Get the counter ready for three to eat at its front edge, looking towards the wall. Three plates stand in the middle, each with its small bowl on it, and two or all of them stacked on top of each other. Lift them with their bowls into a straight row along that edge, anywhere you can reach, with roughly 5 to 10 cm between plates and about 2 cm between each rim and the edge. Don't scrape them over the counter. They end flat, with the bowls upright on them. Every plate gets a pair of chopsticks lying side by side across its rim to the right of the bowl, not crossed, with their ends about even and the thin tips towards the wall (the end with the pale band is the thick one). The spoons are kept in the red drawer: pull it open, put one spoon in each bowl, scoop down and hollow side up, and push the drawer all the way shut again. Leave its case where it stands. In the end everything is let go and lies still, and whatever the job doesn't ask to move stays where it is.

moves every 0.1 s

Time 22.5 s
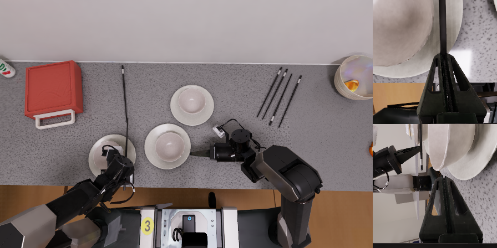C574 R507693278404528502528596506000 L447698264501593536600499500006

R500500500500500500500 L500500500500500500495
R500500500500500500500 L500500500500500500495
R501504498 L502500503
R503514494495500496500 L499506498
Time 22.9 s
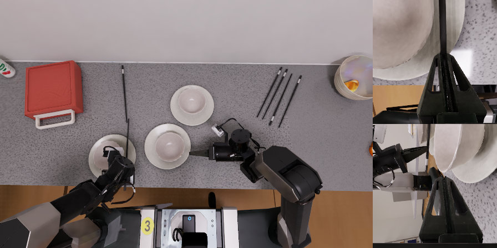C574 R506690278403525503525596512000 L447699264501593536600499499006

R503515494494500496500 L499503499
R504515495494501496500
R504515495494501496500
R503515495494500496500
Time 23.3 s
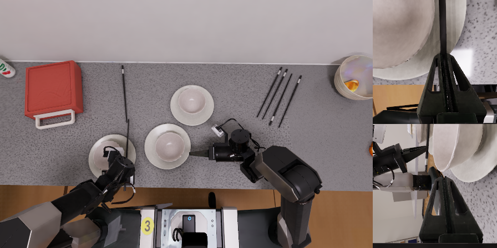C574 R506691278404526502527596510000 L447699264501593536600499499006

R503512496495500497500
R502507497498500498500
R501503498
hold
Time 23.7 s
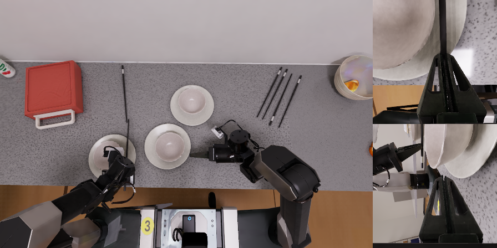C574 R507694277404529501529596507000 L446700264501593536600500499006

hold
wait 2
R498505498498503497500 L499504499
R495510495497505494500 L498507498499500501495
R491517488494506490500 L497510497
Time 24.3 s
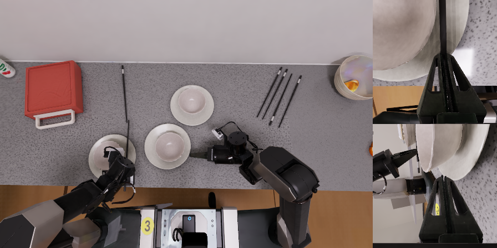C574 R507697277407535507535594502000 L446701263500594535600500499006

R488521484492508487500 L497511497498500501495
R485522484493507487500 L497510498
R482520485494506489500 L497509499
R482515493496503494500 L498505500
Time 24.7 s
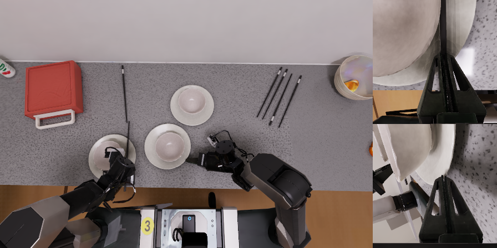C574 R502705273415551514549586488000 L446704263500594535600500499006

R481511501 L499503498
R485508506 L498503498
R489507507 L498503498
R492505506 L498503498
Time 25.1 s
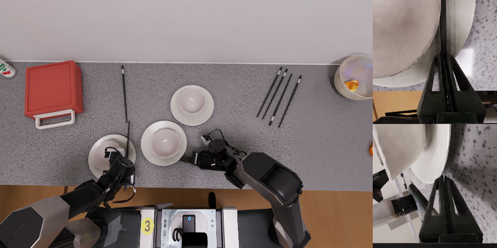C574 R497707275415551513550586488000 L446704263501594535600500499006

R492503506 L498503498
R492503506 L498503498
R492503506 L498503497
R496500502 L498503497
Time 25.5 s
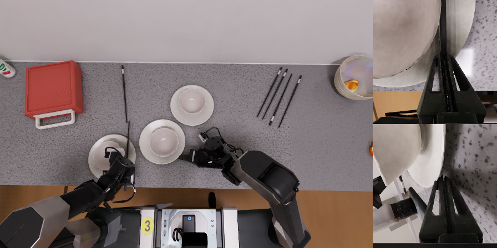C574 R495708277416552512551585487000 L446704263501594535600500499006

R499497499 L498503498
R509493493 L498503498
R517491488 L498503497
R522490497500498500500 L498503497
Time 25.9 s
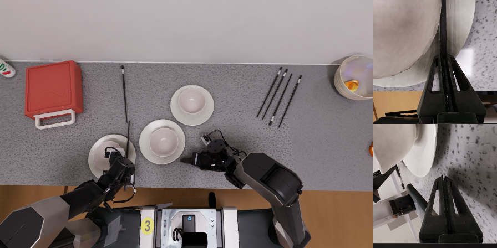C574 R499708273416553511552585487000 L446704263501594535600500499006

R523489509500497501500 L498503498
R526490524501498501500 L498503497
R528491530501497501500 L498503497
R524492529 L498503497
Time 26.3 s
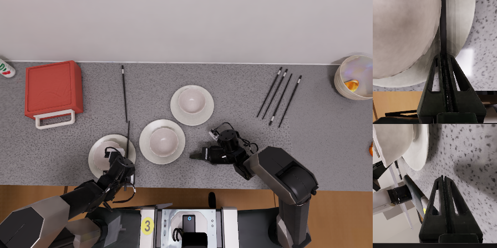C574 R508706279415553505552585491000 L446704263501594535600500499006

R520493525501500501500 L498503498
R511496514 L498503498
R505497508 L498503497
R501498503 L498503497
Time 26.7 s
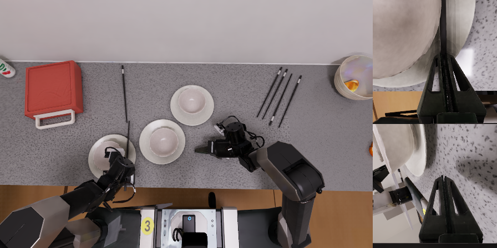C574 R512705283415553505552585491000 L446704263501594535600500499006

R500498502 L498503498
R500498502 L498503498
R500498502 L498503497
L498503497
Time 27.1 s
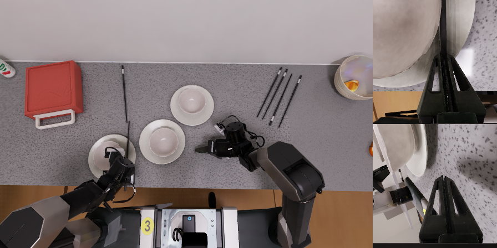C574 R512705283415552505552585491000 L446704263501594535600500499006

L498503498
L498503497
L498503497
L498503498
L498503497
L498503497
R500500500500500500529 L498503498499500501514
R500500500500500500529 L498503497499500501508
R500500500500500500521 L498503497498500501505
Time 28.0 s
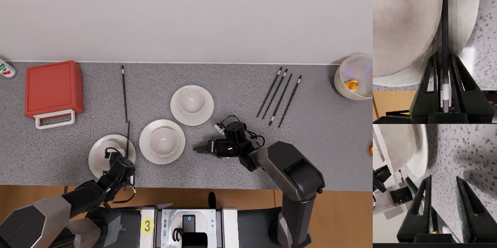C574 R512704284415552505551585491027 L445705263500594534600500499014

hold
L501498501
hold
hold
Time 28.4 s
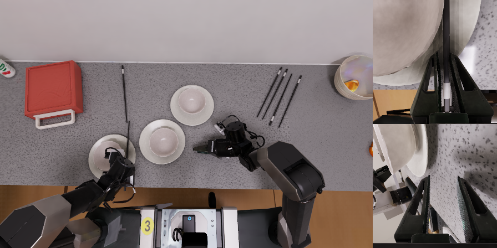C574 R512704284415552505551585491028 L445705262500594533600501499014

R495499503500500501500 L501493501
R490498507501499501500 L500487500
R482497512502498502500 L501473501
R476498514502497502500 L502462502
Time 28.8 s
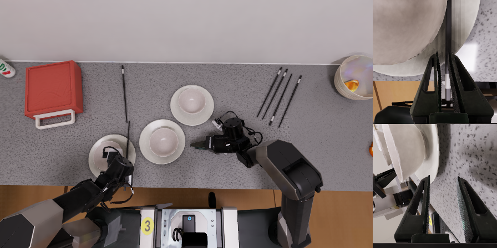C574 R508702288413550506549587494028 L444700262498595531600502499014

R474501512502497502500 L502460511
R474504510501497502500 L501463517
R478509504 L498479533500498499500
R481513500 L496491547499496500500
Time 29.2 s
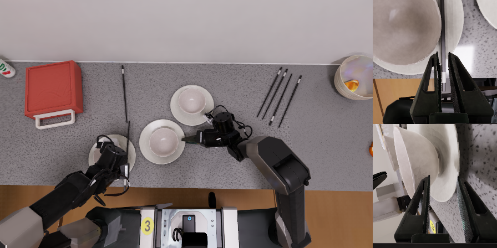C574 R500702292412547505547588498028 L444688270500595533600500499014

R483514497 L492502560498494501500
R483513497 L491505566497494501500
R488511495 L490505570497494500500
R494507496 L491505570497494500500
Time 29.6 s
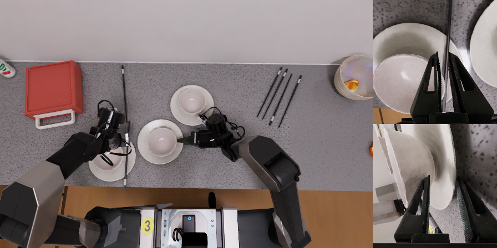C574 R496705292412547504547588497028 L442689295497596529600501506014

R497503498 L490505570498494500500
R498502499 L491505571498495500500
R498502499 L491505566498495499500
R499502499 L492505561499496499500
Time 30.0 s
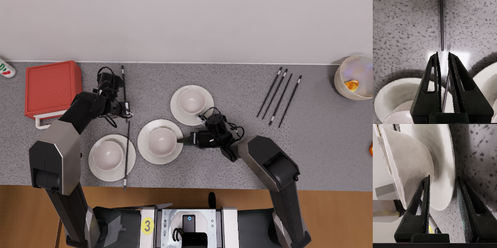C574 R495706292412548504548588497028 L439690320495597526599501512014

L494503546499497499500
L496502535
L498501518
L499500508
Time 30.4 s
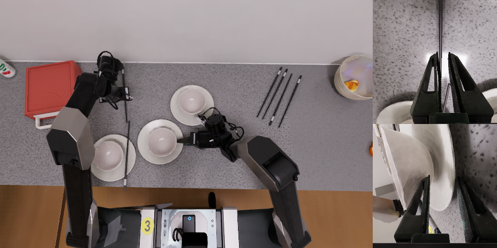C574 R495706292412548504548588497028 L438691332496597525599501515014

hold
hold
hold
hold
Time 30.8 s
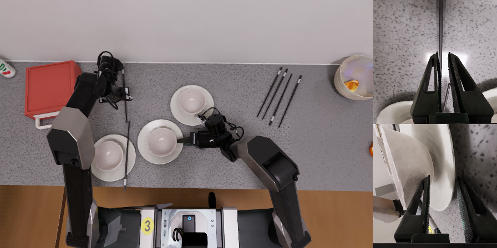C574 R495706292412548504548588497028 L438691332496597525599501514014

R499500500500500500496 L500505502500499500513
R498501500 L499510503500499500513
R497501500 L499520506501499500508
R497501500 L498531508
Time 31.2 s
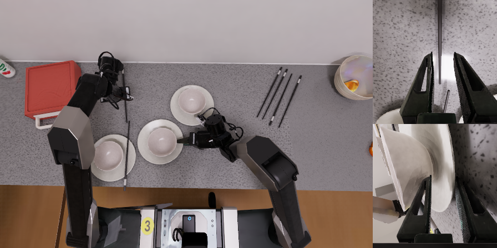C574 R495706292412548504548588497025 L438695334496596527599500515026

R497501501 L498535507
R497501501 L498534506
R498501500 L498526503
L499519501
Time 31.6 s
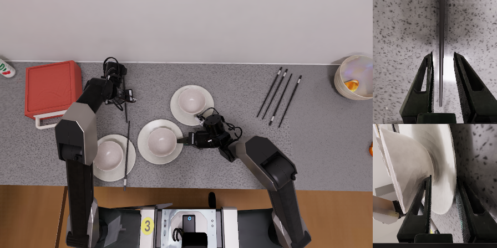C574 R494706292412548504548588497025 L437706336495597526599500516026

L500515500
L500513500
L500509499
L500505499
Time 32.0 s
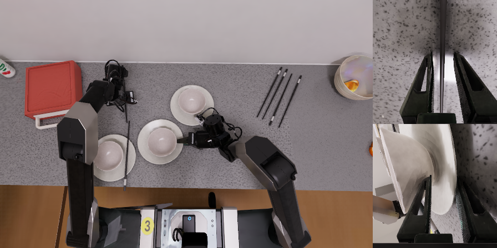C574 R494706292412548504547588497025 L437709336495597526599501516026

L500502500
L500502500
hold
L500502499
hold
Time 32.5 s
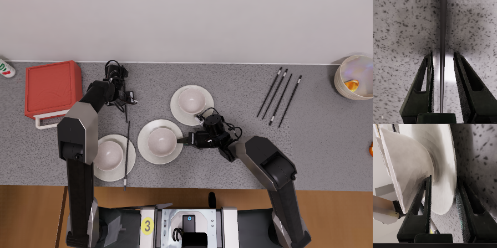C574 R494706292412548504547588497025 L437710336495597525599501516026

hold
hold
hold
R500500500500500500475 L500500500501500500474
